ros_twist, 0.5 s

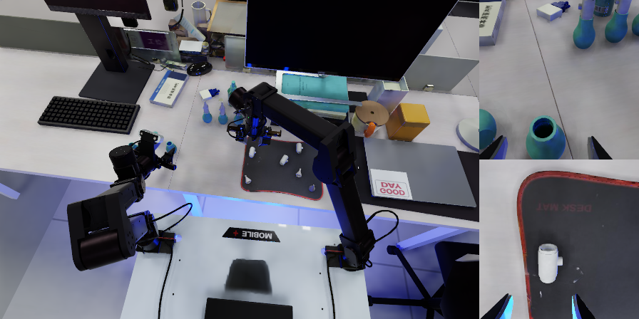R 333 11 75, 8 0 -100, -6 -100 0, 41. L 295 307 72, 87 -30 -40, -32 -95 1, 55. Camera -156 32 819, 49 2 -87, 7 -100 1

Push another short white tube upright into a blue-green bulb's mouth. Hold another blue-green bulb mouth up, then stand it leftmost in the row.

right_twist: {linear: {x: 0.000, y: 0.000, z: 0.000}, angular: {x: 0.00, y: 0.00, z: 0.00}}
right_gripper: {position: 0.042}
left_twist: {linear: {x: -0.036, y: 0.026, z: -0.030}, angular: {x: 0.00, y: 0.01, z: 0.00}}
left_gripper: {position: 0.054}
